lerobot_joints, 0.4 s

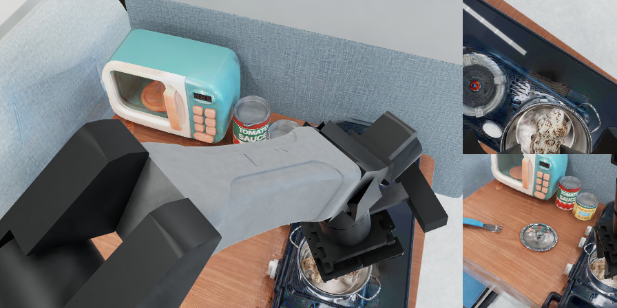R joints -30 99 66 -39 8 24, 285 -173 74, 18 -26 -95, -82 -57 0, 46. Camera 16 -144 649, 55 21 -81, 35 -94 0
{"j1.pos": -30.4, "j2.pos": 99.5, "j3.pos": 66.0, "j4.pos": -39.5, "j5.pos": 7.6, "j6.pos": 23.6, "grip.pos": 62}

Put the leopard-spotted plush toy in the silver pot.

{"j1.pos": -30.3, "j2.pos": 97.0, "j3.pos": 73.3, "j4.pos": -49.3, "j5.pos": 7.9, "j6.pos": 23.7, "grip.pos": 62}
